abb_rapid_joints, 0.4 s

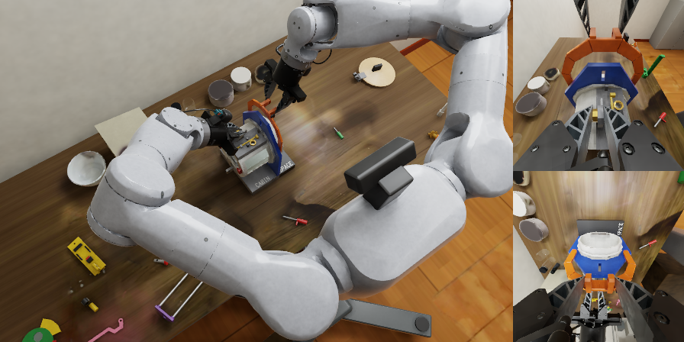R joints 22 -47 -29 -95 -125 -31 -55, 429 -76 277, -1 40 -92, -100 -3 0, 40. L joints 158 60 -121 -87 -86 -12 -37, 437 25 210, 1 -73 -68, -100 -2 0, 14. Camera -34 286 1134, 35 -23 -91, -56 -83 0
T_ROB_R: MoveAbsJ [21.6,-47.3,-28.7,-94.5,-125.1,-31.3,-54.8], vmax, fine, tool0;
T_ROB_R: g_MoveTo 40.4;
T_ROB_L: MoveAbsJ [157.6,60.3,-121.0,-87.4,-85.5,-11.8,-37.2], vmax, fine, tool0;
T_ROB_L: g_MoveTo 14.0;

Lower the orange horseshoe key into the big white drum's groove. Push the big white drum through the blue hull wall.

T_ROB_R: MoveAbsJ [20.7,-47.3,-29.0,-94.5,-125.1,-30.7,-53.9], vmax, fine, tool0;
T_ROB_R: g_MoveTo 0.0;
T_ROB_L: g_MoveTo 0.0;
